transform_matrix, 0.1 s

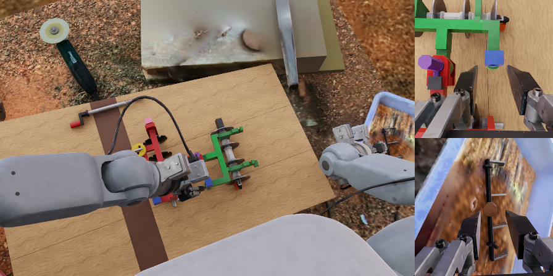R 244 -625 59, 6 -76 -65, -18 -65 74, 29. L 298 -50 253, 0 -49 -87, -100 3 -1, 31. Camera 101 9 1213, 30 -11 -95, -35 -94 0
right matrix: 0.981 -0.182 0.060 0.244 -0.073 -0.647 -0.759 -0.625 0.177 0.741 -0.648 0.059; gripper: 0.029
left matrix: -0.034 -0.999 -0.003 0.298 -0.874 0.031 -0.486 -0.050 0.486 -0.014 -0.874 0.253; gripper: 0.031

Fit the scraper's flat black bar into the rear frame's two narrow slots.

right matrix: 0.981 -0.183 0.057 0.243 -0.077 -0.646 -0.760 -0.631 0.176 0.741 -0.648 0.052; gripper: 0.026
left matrix: -0.034 -0.999 -0.008 0.297 -0.872 0.033 -0.488 -0.046 0.488 -0.010 -0.873 0.263; gripper: 0.032
